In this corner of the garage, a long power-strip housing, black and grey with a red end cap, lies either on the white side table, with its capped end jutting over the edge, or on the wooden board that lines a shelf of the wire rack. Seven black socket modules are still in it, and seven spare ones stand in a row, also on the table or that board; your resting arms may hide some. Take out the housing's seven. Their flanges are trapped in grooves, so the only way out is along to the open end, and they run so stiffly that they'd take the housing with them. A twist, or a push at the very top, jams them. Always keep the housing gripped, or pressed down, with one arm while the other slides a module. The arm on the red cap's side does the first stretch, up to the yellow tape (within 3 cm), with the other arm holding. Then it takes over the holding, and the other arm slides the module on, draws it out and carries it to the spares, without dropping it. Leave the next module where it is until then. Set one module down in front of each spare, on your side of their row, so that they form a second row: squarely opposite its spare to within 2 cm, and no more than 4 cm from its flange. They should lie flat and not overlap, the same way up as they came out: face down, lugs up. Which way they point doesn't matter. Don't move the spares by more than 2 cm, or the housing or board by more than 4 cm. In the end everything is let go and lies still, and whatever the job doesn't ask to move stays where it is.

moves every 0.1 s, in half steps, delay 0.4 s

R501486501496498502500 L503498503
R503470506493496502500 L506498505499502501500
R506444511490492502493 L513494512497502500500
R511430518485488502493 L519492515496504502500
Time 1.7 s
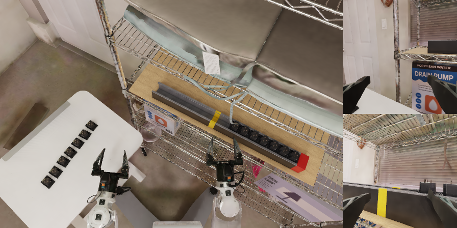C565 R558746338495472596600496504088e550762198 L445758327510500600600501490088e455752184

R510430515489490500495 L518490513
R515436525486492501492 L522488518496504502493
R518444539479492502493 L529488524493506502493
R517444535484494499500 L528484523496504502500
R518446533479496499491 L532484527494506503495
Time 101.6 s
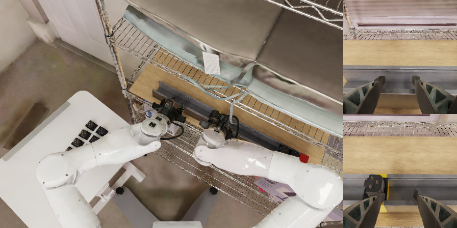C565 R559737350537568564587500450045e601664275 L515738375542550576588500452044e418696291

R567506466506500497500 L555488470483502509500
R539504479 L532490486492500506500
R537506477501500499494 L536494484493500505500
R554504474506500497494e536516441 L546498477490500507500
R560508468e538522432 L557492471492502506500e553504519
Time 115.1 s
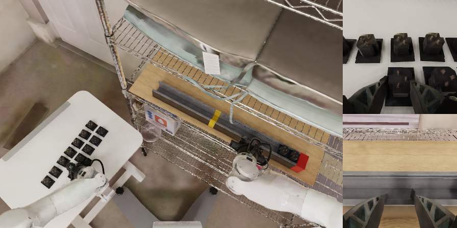C565 R587744336540558571587500450039e616665251 L386804318438571535549500587040e388708248

R501516490
R501516490
R501516490
R501516490 L501498501500500500508
R501516490 L501496501500500500508
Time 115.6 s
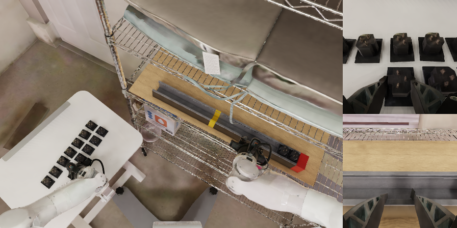C565 R587744336540558571587500450039e616665251 L386804318438571535549500587032e388708248

R501516490 L510474495500502500505
R501516490e493490502 L519452491
R501516490e493488502 L534442499503508500500
R501516490 L546442507506514500500
R501516490 L550444508504516498500
R501516490 L531464504503510500500
R501516490 L536472517504512501500
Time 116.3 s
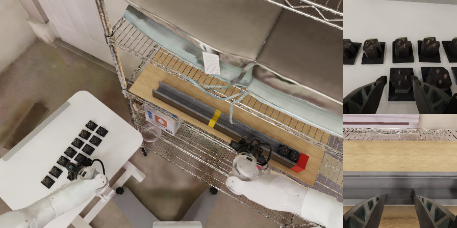C565 R587744336540558571587500450039e616664251 L390797317439570536551500586039e387706246

R501516490 L551472525504518501500
R501516490 L564466531504524501500
R501516490 L543476521504516501500
R501516490 L543478521504516501500
R501516490 L553472528504520501500
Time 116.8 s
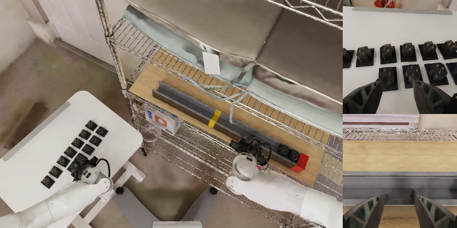C565 R587744336540558571587500450039e615663251 L401787321444569546561497579039e387704244

R501516490 L564466531506524500500
R501516490 L543476521504516501500
R501516490 L543478521504516501500
R501516490 L553472528504520501500
R501516490e496492502 L562466533506522500500
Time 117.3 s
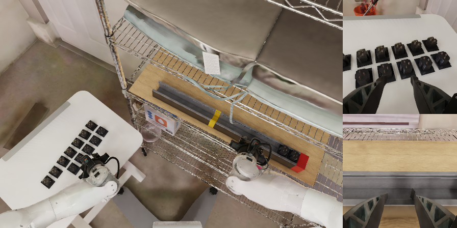C565 R587744336540558571587500450039e615663251 L414780327452566558574495567039e387704248

R501516490e494492503 L543476524504516501500
R501514490 L545476522504516501500
R500510492 L555472526504520501500
R501508493 L564466531507522501500
R501508493 L542476522504516501500e506512511
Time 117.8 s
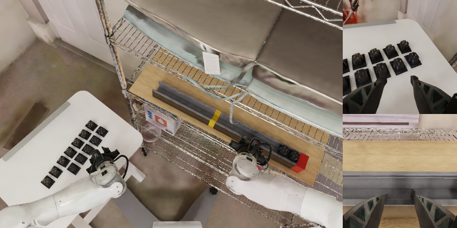C565 R587744336540558571587500450039e615663251 L425774333460563567583494555039e389705252

R501502496 L543476521504516501500e505512510
R500496497 L553474525504520501500
R500492500 L565468530506524500500
R501492501 L542476522506516500500
R503486500499500501500 L543476521504514501500
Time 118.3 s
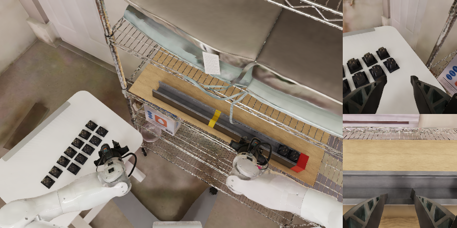C565 R587744336540560570587500450039e615662251 L437768339470560574591494542039e390707256

R503482497496500504500 L555472526504520501500
R503480497496502504500 L562466533506522500500
R503486500 L538476521504514501500
R506488500 L540476521504514501505
R510490495499500501500 L552472526506520503505
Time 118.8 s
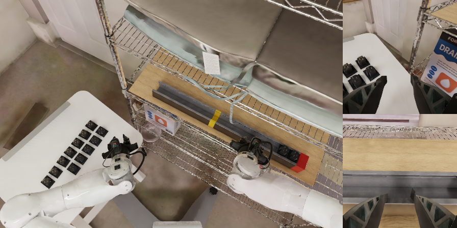C565 R587741335539562568587500451039e615662248 L451761346484557581597493525039e392707261

R512490492496500502500 L564466531506524503500
R508494494 L540476521504514501500
R514496494499500501500 L540476521504514501500
R522498491 L552472526504520501500
R524498489497500503500 L561466532506522500500
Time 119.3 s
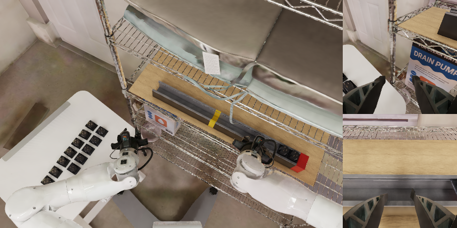C565 R588738334538564566587500450039e617663243 L464755352497554584599494508044e395707266

R517500491 L539476523504514501500
R519498491 L539478523504514501500
R528498488 L552472526504520501500
R532498483499500501500 L559466530506522503500
R522500488 L538476521504514501500e513510515
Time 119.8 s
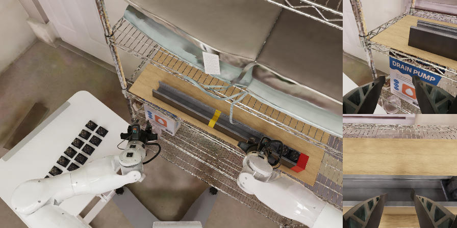C565 R592738331537566565587500450039e619665236 L476748358509550586600494493044e398707272

R524500489497502500500 L539478523504514501500e513512515
R529500486 L552478526504520501500
R535496483497500503500 L561470532507524501500
R524498489 L536478523504514501500
R526498489 L536490528504512501500
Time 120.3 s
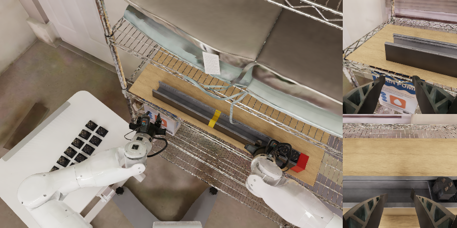C565 R598737328537567564587500450039e618664228 L488742364522548585597496478044e402706277

R532498486497500500500e479478470 L550496538504518501500
R538496483e475474466 L555498543504518501500
R538496483 L544510541503514503500
R532498486499502501500 L534522534503512503500e526522519
R526498489 L522526529503510503500e519524512
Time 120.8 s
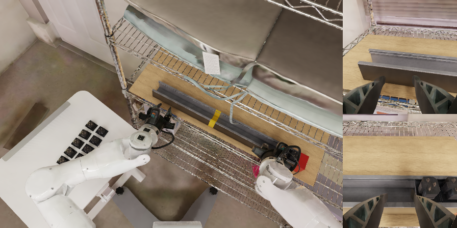C565 R605737325535569563587500451039e615661220 L501738371536544582592498461044e407707282

R520498494 L513518518
R513498495 L503518506
R511498497499500501500 L498524496
R510498498 L498526493
R510498498 L497518494
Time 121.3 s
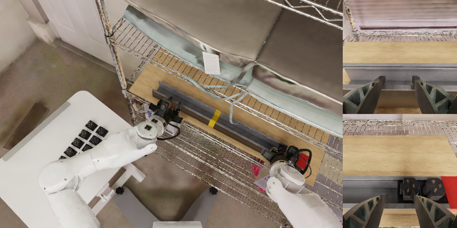C565 R612737321535570562587500450039e611658214 L510741379543542580588500452044e413710287

R506500497 L497520494
R507500498 L497524494
R507498498 L495530493
R507498498 L495534490
R506498500 L495532490494502503500
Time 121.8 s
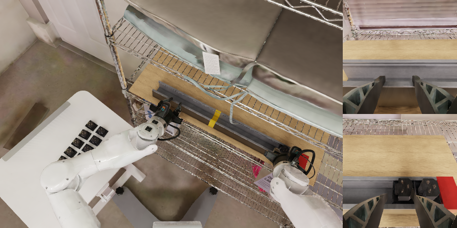C565 R613736321535571562587501450039e610658212 L510744379544541580588500452044e413711287

Re494492503 L495532490494502503500
Re494492503 L495532490494500503500
L495532490493500505500
L495532490493500505500
L495532490493500505500
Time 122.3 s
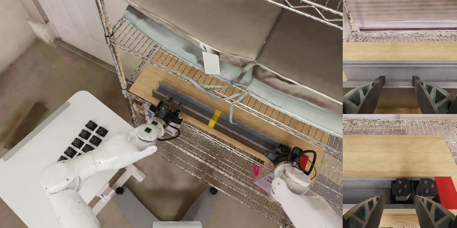C565 R614736320535571562587500450039e610657212 L510744379545539581588500452044e413712287

L495532490493500505500
L495532490493500505500
L495532490493500505500
L495532490493500505500
R503506506 L495532490493502505500
R507512510 L495532490493502505500
R512522517 L495532490493500505500
R516528521 L495532490493500505500
R515530519 L495532490493500505500
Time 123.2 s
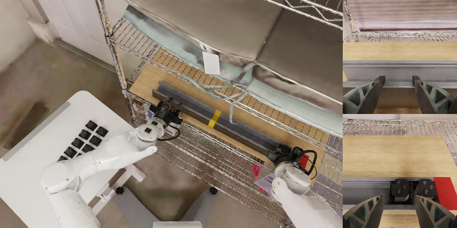C565 R615737321535571562587500450039e610657213 L510744379544539581588500452044e413712287

R513526518 L495532490493500505500
R509518511497500500490 L495532490493500505500
R503508506499500499490e501496514 L495532490493502505500
R486502512500500500494e502496521 L495532490493502505500
R467502518 L495532490493500505500
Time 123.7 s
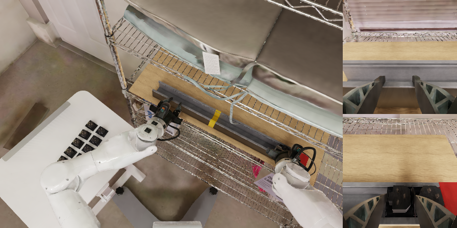C565 R618742325535570562587500450039e613659218 L510744379544539581588500452044e413712287

R449502529 L495532490493500505500
R438502535 L495532490493500505500
R435502535 L495532490493500505500
R435500535e507510566 L495532490493500505500
R435500535e496500572 L495532490493502505500
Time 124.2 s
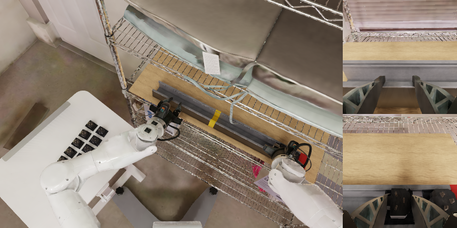C565 R613743330536571561586500450030e615660226 L510744379544539581588500452044e413712287

R438500535 L495532490493502505500
R436500536 L495532490493500505500
R436500536 L495532490493500505500
R438500538 L495532490493500505500
R439500536 L495532490493500505500
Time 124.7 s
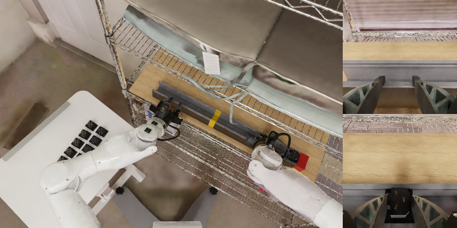C565 R597743339535571561587500450030e617663242 L510744379544539581588500452044e413712287

R439498536 L495532490493500505500
R439500536e470508565 L495532490493502505500
R439500536e473518565 L494532492493502505500
R436500536 L495532490493500505500
R436498536 L495532490493500505500
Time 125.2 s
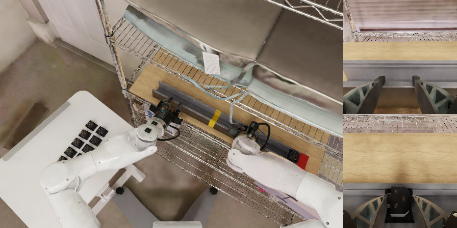C565 R580743348535571561587501450030e608660260 L510744379544539581588500452044e413712287

R439498536e463518558 L495532490493500505500
R438500538e467528556 L495532490493500505500
R438500538 L495532490493500505500
R441498535 L494532492493500505500
R448498533 L495532490493502505500
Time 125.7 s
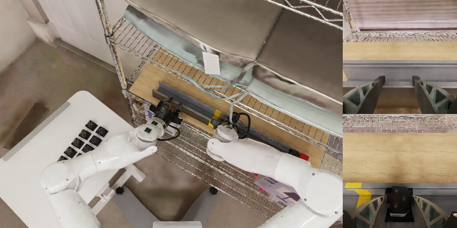C565 R565743357535571561587500450030e598661275 L510744379544539581588500452044e413712287

R471498520501500499519e485522525 L495532490493502505500
R495498506501500499519e507522510 L495532490493500505500
R495492487499500501511 L497522494493500505500
R489480476 L497510497493500505500
R484468461 L499490499494500503500
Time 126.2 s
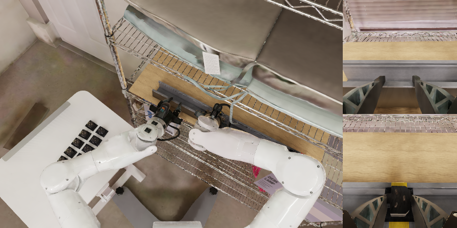C565 R551743365535570562587500451037e590664285 L510744379544539581588500452044e413712287

R484464450 L500468500
R514478453503500497500 L510460495497500503500
R547494459506500497500 L521462489496502504500
R568506459504500496500 L537480477489502506500
R566506461504500496500 L543488474486500506500
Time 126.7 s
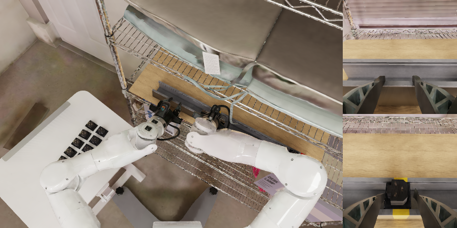C565 R549738358535571561587500450048e593664283 L509742379543543579588500452044e414710288

R567508463504500496500 L548492471485502508500e541502527
R567508463506500497493 L548494471485502510500e546502527
R565508462504500496493 L553494470483500509500
R565508462504500496500 L553494470483500509500
R539506476e521496460 L531492485490500505500
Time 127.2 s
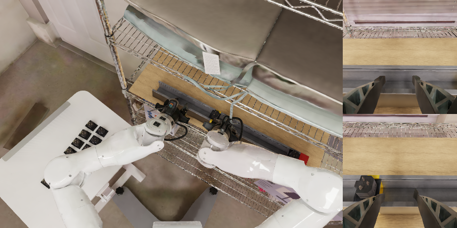C565 R563737349537567565587500450048e603664273 L518737374541553574588500452044e420707292

R539508476501500499500e518496457 L532494483493500505500
R554504471504500496500 L543498477492500506500
R559510465503500497500 L557494471490502505500
R541512473 L550496475493500505500
R525512482501500499500 L547498478e547506511
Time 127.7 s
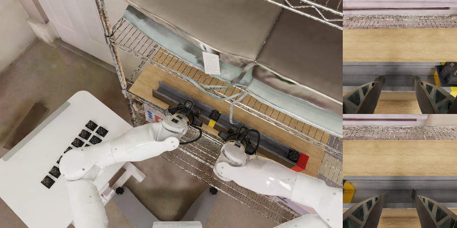C565 R577738342539563568587500450042e614668260 L528737368536564568588500453044e432705298

R518510487e503494479 L543500480497502503500e541508508
R515510490e498484482 L533502485
R508512491 L528498488
R501516493 L522498491497500500500
R497516494 L518500492
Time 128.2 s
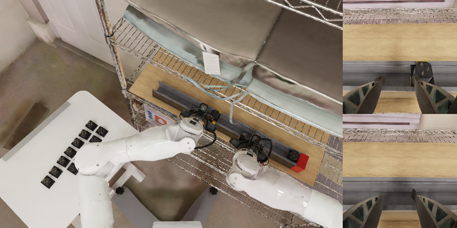C565 R586741337540561569587500450042e621673250 L541737361535569563588500452044e443704302

R497514494e488478508 L513498495
R497514494e485474508 L514498494
R500512494 L514500494e511480502
R498516493 L514500494e511478502
R498516493 L508498497
